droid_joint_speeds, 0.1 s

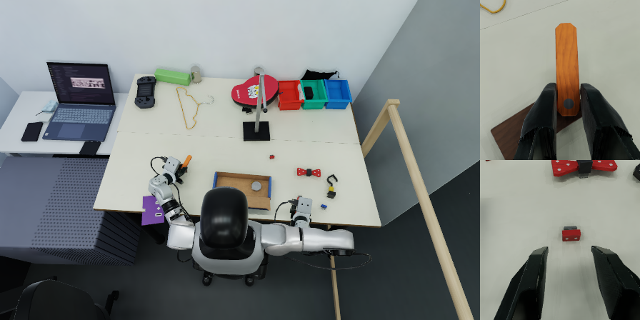R joints 9 -94 71 -32 67 -44 -42, 195 -274 51, 83 -15 -54, -17 -98 0, 36. L joints -21 10 36 3 34 25 -75, 352 220 52, 77 -42 -49, -49 -87 -2, 18. Camera -186 -34 1072, 49 1 -87, 3 -100 1

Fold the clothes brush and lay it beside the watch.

[0.00, 0.00, 0.00, 0.00, 0.00, 0.00, 0.00, 0.56, 0.17, 0.14, -0.08, -0.35, -0.13, 0.98, -0.15, 0.95]
